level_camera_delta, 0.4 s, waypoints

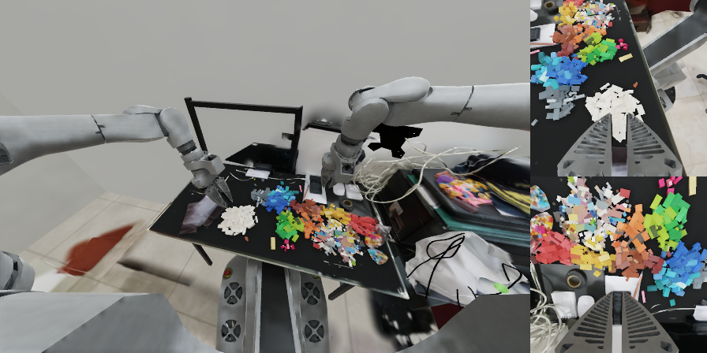R 254 443 441, 4 98 21, -98 0 21, 12. L -160 477 378, 38 91 -18, -42 0 -91, 25. Base. Camera 597, -1 67 75, 100 1 0

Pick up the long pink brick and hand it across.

R444587620501482499502 L500500500500500500499 B500500500
